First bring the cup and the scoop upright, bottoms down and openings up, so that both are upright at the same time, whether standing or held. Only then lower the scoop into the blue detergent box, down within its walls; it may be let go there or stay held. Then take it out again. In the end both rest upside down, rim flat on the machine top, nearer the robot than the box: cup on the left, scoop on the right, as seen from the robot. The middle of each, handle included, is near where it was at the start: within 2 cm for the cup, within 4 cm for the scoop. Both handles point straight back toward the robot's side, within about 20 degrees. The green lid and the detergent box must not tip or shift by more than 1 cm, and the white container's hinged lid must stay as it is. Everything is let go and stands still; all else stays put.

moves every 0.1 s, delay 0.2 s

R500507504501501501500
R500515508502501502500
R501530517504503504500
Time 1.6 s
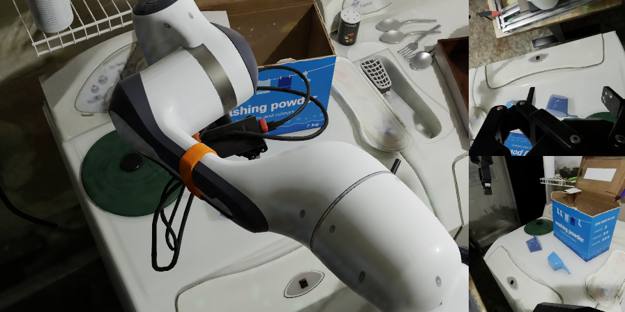C556 R498720386524596486405520476087e550655299

R503542524506504505500
R505557531508506507500
R506566536509508508500
R506572538510508509500
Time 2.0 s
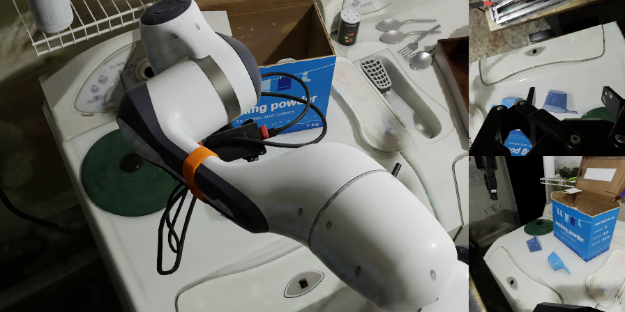C556 R497728391520597490404518477087e550655300

R506575539510509509500
R506575539510509510500
R506574539510509510500
R505566535509508509500
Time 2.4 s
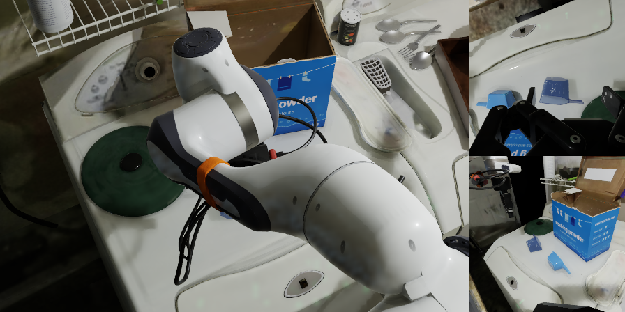C556 R498749403511599499402511485087e549654303

R504559532508508508500
R502545525506506507500
R502535520504505505500
R501520513503504504500
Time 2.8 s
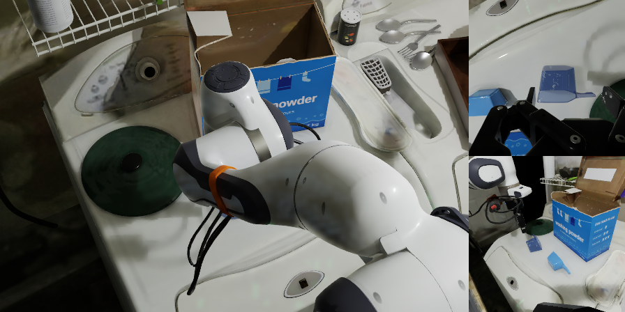C556 R499769414502600507400503492087e546653312

R501509508502503502500
R500502504501503502500
R500499502501502501500
R500498502
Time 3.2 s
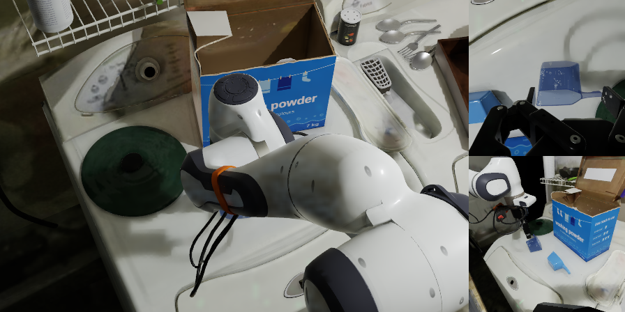C556 R499776417500600509400500494087e544653318

R501498502
R501499501
hold
hold
hold
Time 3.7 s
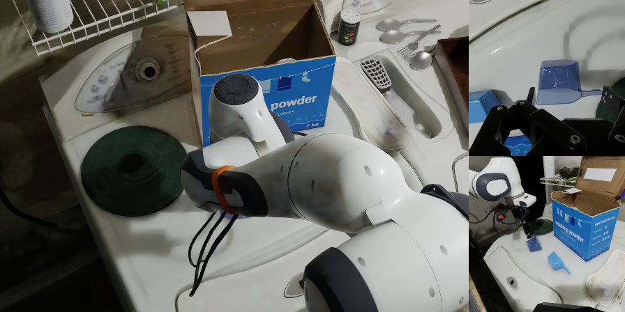C556 R499776418499600510400500495087e544653318

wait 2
R501503499
R501507499
R501515499
R502521500500501500500
R501530501
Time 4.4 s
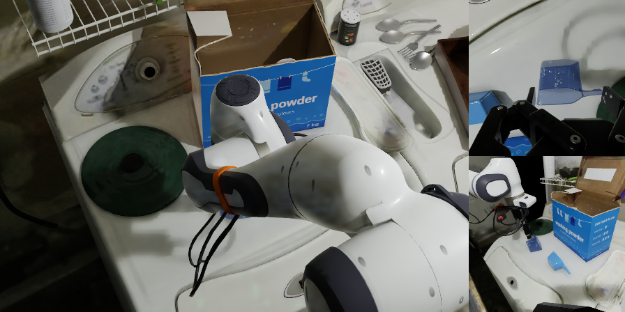C556 R499777418499599510400499496087e544653318

R501536503
R500538503
R500538504
R500532505
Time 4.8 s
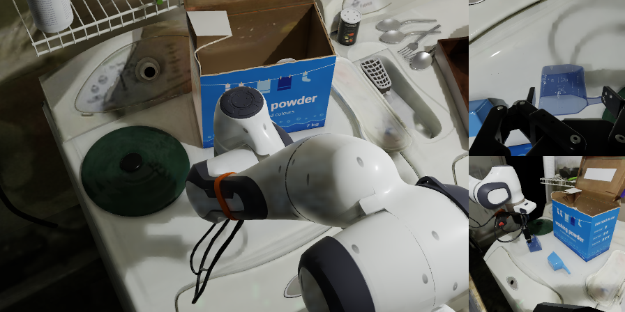C556 R500784417498599511400498498087e543653322

R500528505
R500520505
R500515504
R500510504
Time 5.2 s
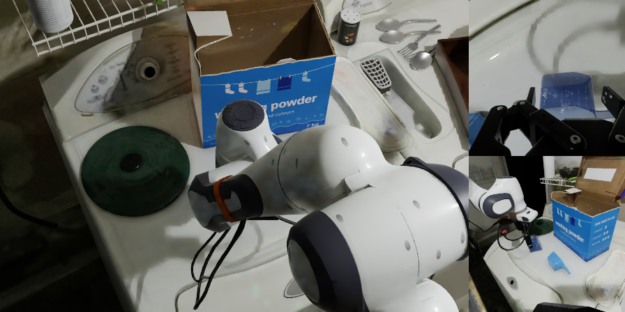C556 R500792418497599510400497498087e540654329

R500506503
R500504503
R500503503
R500503503
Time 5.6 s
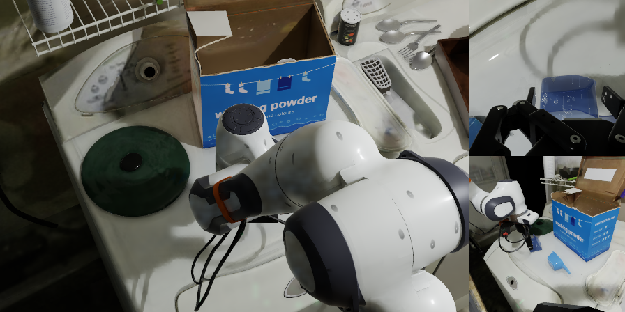C556 R500795418497599510400497498087e540654331

R500503503
R500503503
R499503503
R499502503
R498501503
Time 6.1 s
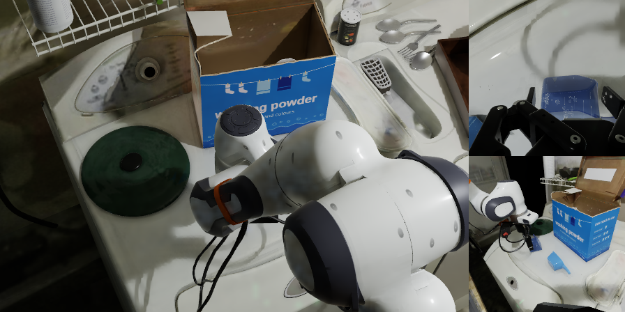C556 R500795418499599510400499497087e539654332

R498500502
hold
hold
hold
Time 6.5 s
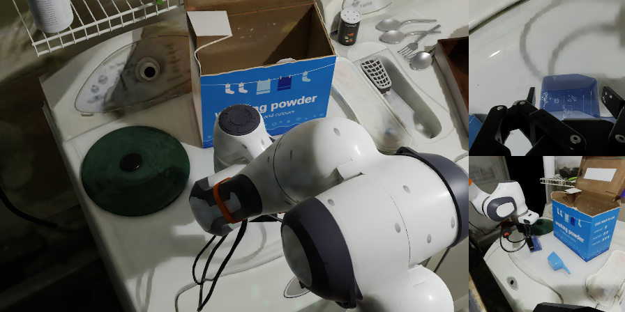C556 R500796419499599510400499497087e539655333

hold
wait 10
R501499499500500500460
R501499499500500500460
R501499499500500500460
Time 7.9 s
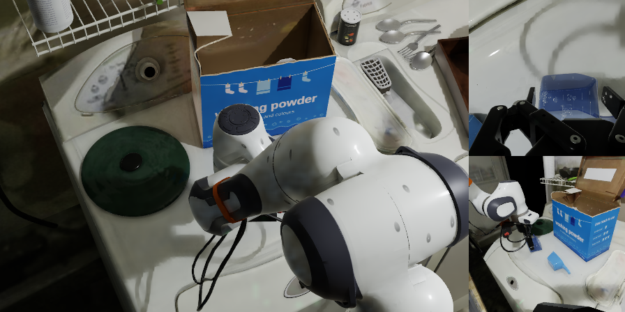C556 R499796419499599510400499497086e539655333

R501499499500500500460
R501499499500500500460
R501499499500500500460
hold
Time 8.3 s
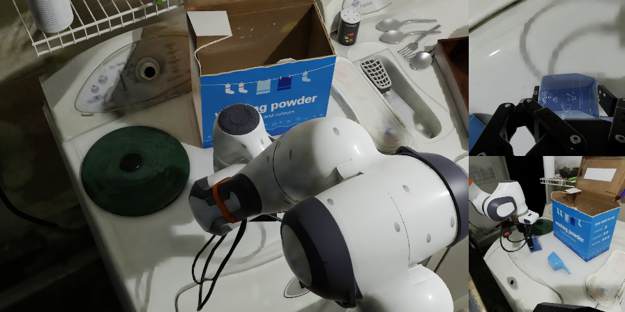C556 R499796419499599510400499497077e539655333

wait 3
R500497497
R499494496500502500490
R494489490500506500490
R489486484500510500490
R481484474499516500490
R476484467499520500490
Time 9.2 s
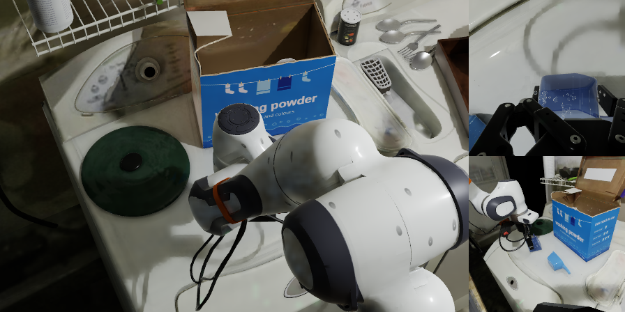C556 R499794418499599510400499500077e539654331

R471488461500525500490
R468492457500527500490
R469498457500527500490
R471503459500526500490
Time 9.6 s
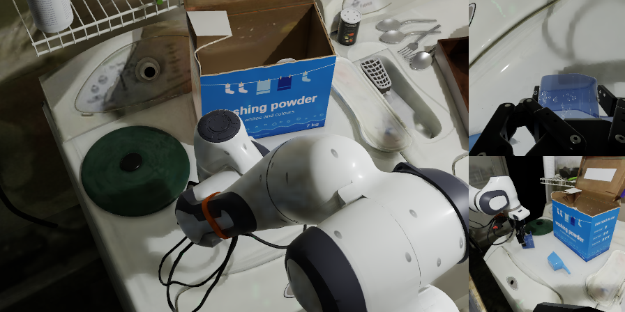C556 R492791410502600510402499521077e539653325

R476508467500523501490
R480510473500519501490
R485511482500513501490
R488510488500509501490
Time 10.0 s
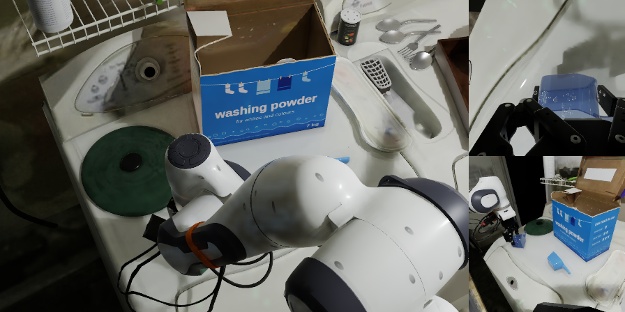C556 R485792399504599510411500545077e538653320

R491509494500505501490
R492509498
R492508500
R491507501
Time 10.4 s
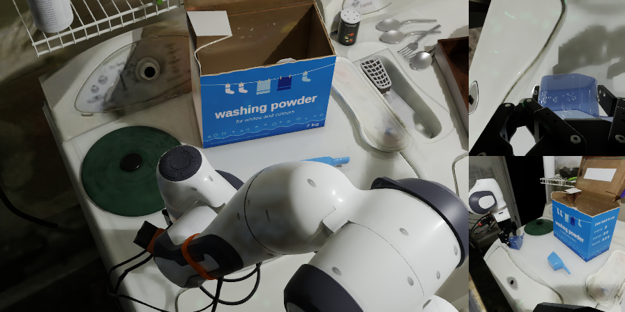C556 R483794395506599509416500554077e537653319

R491506501
R491505501
R490505502
R490505502
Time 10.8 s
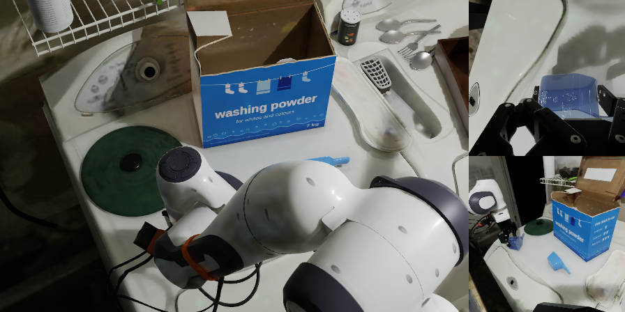C556 R483794395506599509416501554077e537653320

R491505501
R493503501
R495501501
R496499501
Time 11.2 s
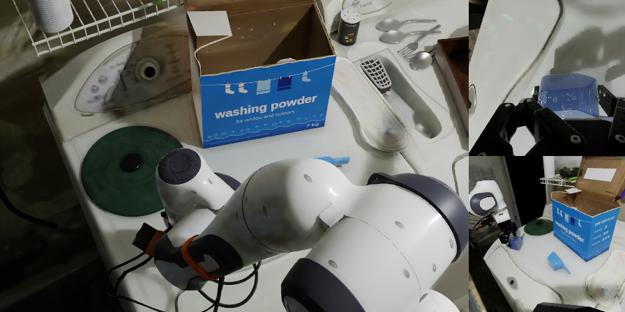C556 R482795395505599509416499554077e537653321

R498500500
hold
hold
hold
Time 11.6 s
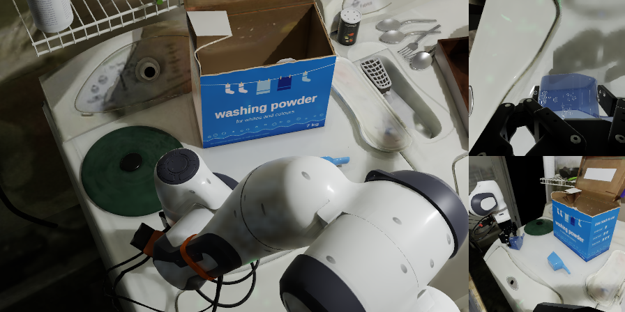C556 R481796395505599509416499554077e536653322

hold
R501499500500500500514
R501498500500500500511
R501495500500500500511
R501491500500500500505
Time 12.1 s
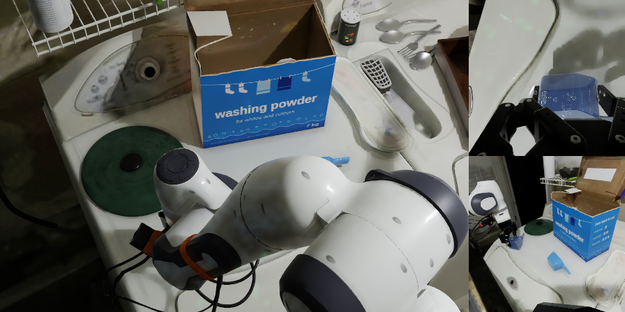C556 R481796395505599509416499554079e536653322

R501479499
R502467499
R506456498497501502500
R509448498494500504500
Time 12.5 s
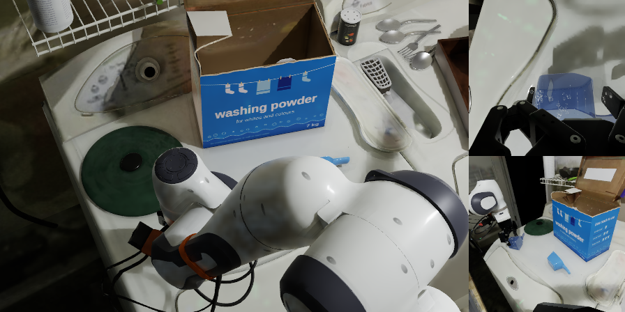C556 R480794396504599510416498554087e537653321

R516450501488500509500
R521455503482500513500
R527471507475500519500
R530484511469500524500
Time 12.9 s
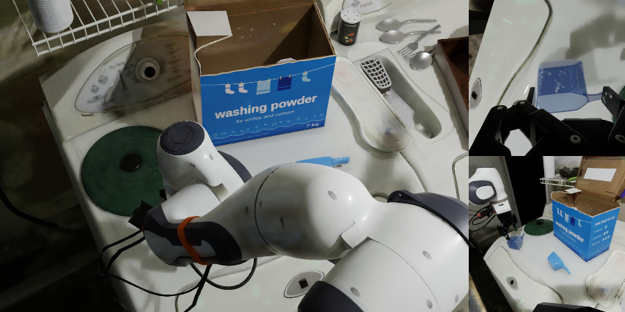C556 R482782397501600504417498556087e541653315

R530498514466500527500
R529508518464500529500
R524514521466500527500
R519517523468500526500
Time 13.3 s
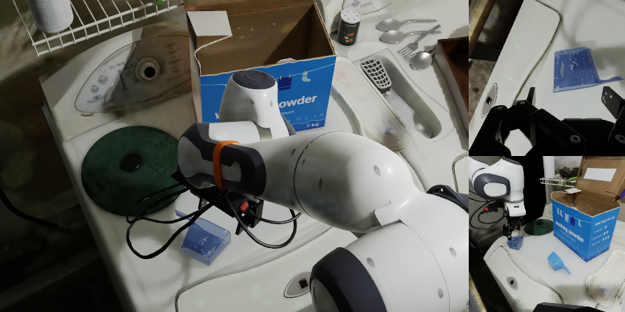C556 R493777400480595476420499560087e545653321

R511515521475499521500
R505511519480499518500
R497503514488499513500
R492496509494499510500
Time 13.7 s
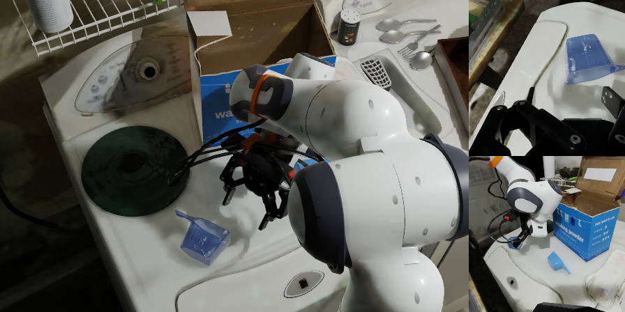C556 R503783404462578450421501562087e542657342

R491491505498499508500
R491487502499499508500
R491487501500500508500
R492488501500500507500
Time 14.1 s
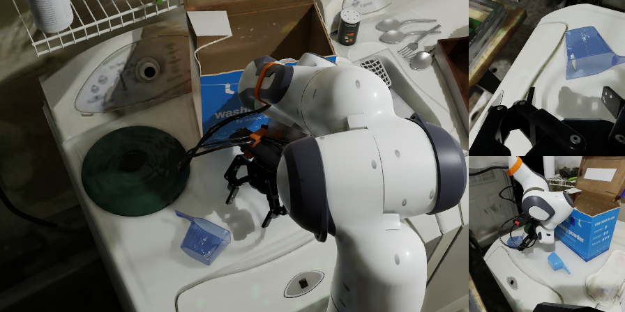C556 R503786407459572444421503561087e540661352

R495491501500500506500
R498493500500500504500
R499496500
hold
